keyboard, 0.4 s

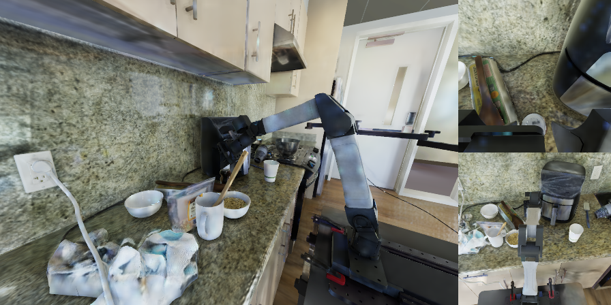R -8 253 711, -65 63 42, 55 1 84, 61. Camera 392, 1 26 97, 100 -2 0

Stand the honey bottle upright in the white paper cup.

> a1
